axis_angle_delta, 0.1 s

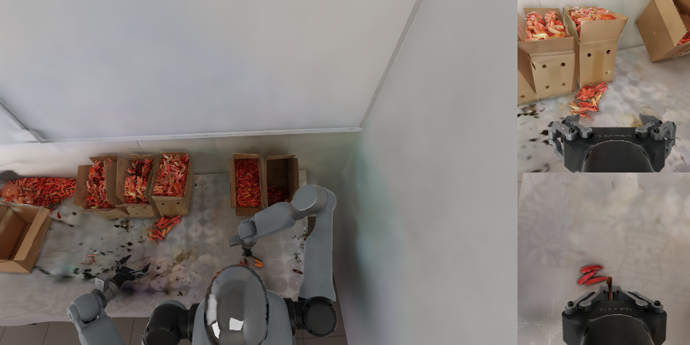R 336 -1 64, -2 10 -99, 98 18 0, 6. L 302 467 192, 76 -31 -57, -38 -93 0, 102. Camera -84 -37 1446, 55 -4 -83, -6 -100 1

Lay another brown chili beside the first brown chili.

right position: -2.2 -4.2 0.8; rotation: -0.72 -0.58 -0.39 0.1; gripper: 0.4
left gripper: 10.2
